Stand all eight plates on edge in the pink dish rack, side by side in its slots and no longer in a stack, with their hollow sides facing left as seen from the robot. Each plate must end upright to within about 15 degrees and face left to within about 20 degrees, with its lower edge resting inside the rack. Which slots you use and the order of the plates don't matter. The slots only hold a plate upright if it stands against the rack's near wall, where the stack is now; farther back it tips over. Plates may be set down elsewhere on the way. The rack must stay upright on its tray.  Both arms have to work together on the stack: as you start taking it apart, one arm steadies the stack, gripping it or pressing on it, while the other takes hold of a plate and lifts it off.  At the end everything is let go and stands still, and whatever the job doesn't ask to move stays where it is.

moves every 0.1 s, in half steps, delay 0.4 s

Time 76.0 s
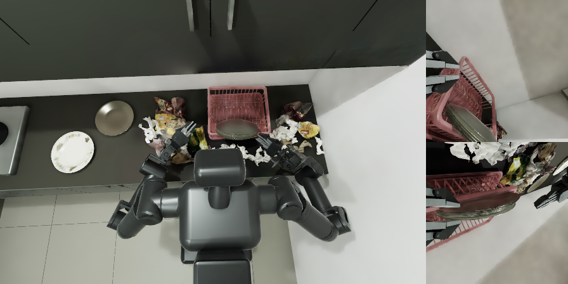C573 R556774343430518569529419551022e613736231 L475763354562510578567543440012e401752235

L560532479523514531500
L546524484517512521500
L523510492510506509500
L509500498
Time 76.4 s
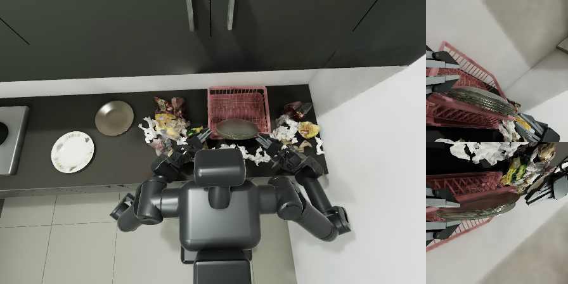C573 R556774343430518569529419551022e613736231 L494770348570514570541573445012e402754241

L501496502
hold
hold
hold
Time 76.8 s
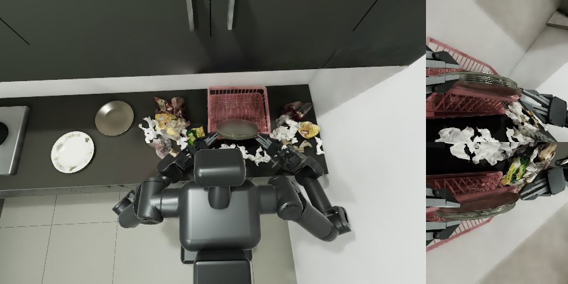C573 R556774343430518569529419551022e613736231 L499773345572515568531580449012e403756244

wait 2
R489504509502500501500 L506504510
R476508518 L509508521
R476504518 L513506522
R484500514 L514502516
R489500509 L511500507
R492500508 L503502503
R487496503
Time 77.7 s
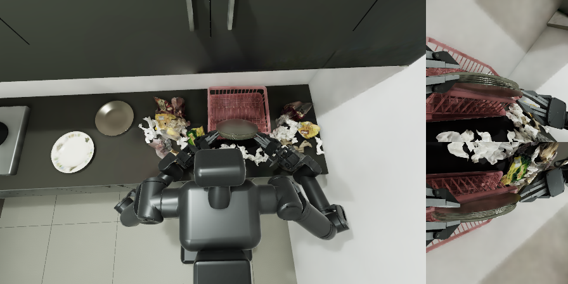C573 R553775345430518569529419550022e612738233 L501774349572515568531581450012e404757246

R479492500
R474490497
R474490495
R474490495
